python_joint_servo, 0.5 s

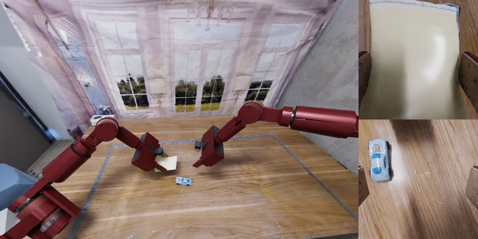R joints 35 82 -23 -65 124 53 -33, 599 -90 114, 9 44 -89, 98 -19 1, 74. L joints 4 91 -46 -70 -70 85 36, 593 59 77, -1 -65 -76, -100 0 1, 62. Base. Camera 266 -2 569, 80 -1 -60, 1 -100 3
right.servo_j([0.602, 1.423, -0.399, -1.140, 2.169, 0.919, -0.582])
right.gripper.move(0.074)
left.servo_j([0.062, 1.596, -0.794, -1.230, -1.226, 1.485, 0.627])
left.gripper.move(0.062)
base.move(0.000, 0.000, 0.000)

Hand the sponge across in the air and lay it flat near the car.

right.servo_j([0.626, 1.256, -0.608, -1.236, 2.006, 0.596, -0.062])
right.gripper.move(0.045)
left.servo_j([0.134, 1.484, -0.781, -1.262, -1.159, 1.485, 0.627])
left.gripper.move(0.044)
